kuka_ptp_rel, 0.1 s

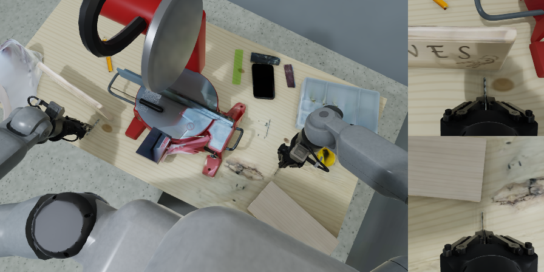R joints 32 53 -96 94 -1 24 -60, 385 -140 24, -20 3 -98, 17 98 0, 4. L joints 146 -32 -80 -108 -56 34 14, 212 535 26, 37 -4 -93, -11 -99 0, 4. Camera 100 19 1022, 25 13 -96, 44 -90 0

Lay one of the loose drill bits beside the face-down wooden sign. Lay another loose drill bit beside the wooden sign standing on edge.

R: PTP_REL {A1 -0.30, A2 0.00, A3 -0.03, A4 -0.03, A5 -0.31, A6 -0.11, A7 0.21}
R: GRIP(0.0)
L: PTP_REL {A1 -0.21, A2 0.16, A3 0.38, A4 0.15, A5 -0.10, A6 -0.11, A7 -0.23}
L: GRIP(0.0)
